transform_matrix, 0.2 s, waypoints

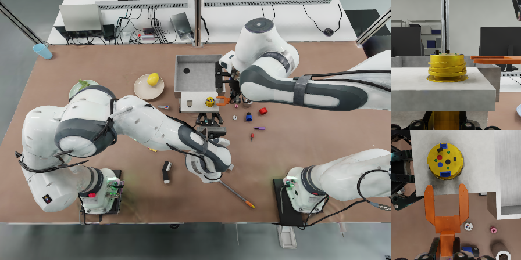R 335 -144 291, -2 -1 -100, 100 -2 -2, 15. L 332 -45 209, 100 0 -1, 0 -100 -1, 26. Camera -54 20 937, 35 1 -94, -1 -100 -1
right matrix: 0.022 1.000 -0.017 0.335 1.000 -0.022 -0.013 -0.144 -0.013 -0.017 -1.000 0.291; gripper: 0.015
left matrix: 0.013 0.001 1.000 0.332 -0.006 -1.000 0.001 -0.045 1.000 -0.006 -0.013 0.209; gripper: 0.026

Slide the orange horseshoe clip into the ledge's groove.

right matrix: 0.015 1.000 -0.013 0.338 1.000 -0.015 -0.005 -0.138 -0.005 -0.013 -1.000 0.290; gripper: 0.000
left matrix: 0.014 0.001 1.000 0.332 -0.006 -1.000 0.001 -0.045 1.000 -0.006 -0.014 0.209; gripper: 0.000
